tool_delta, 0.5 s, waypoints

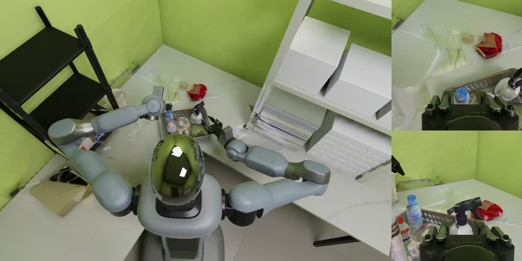R 82 1126 711, -48 34 81, 86 0 51, 44. L -136 1058 743, 8 82 56, 99 0 -14, 43. Camera 1287, 2 87 49, 100 -2 0

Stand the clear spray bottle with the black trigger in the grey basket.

done
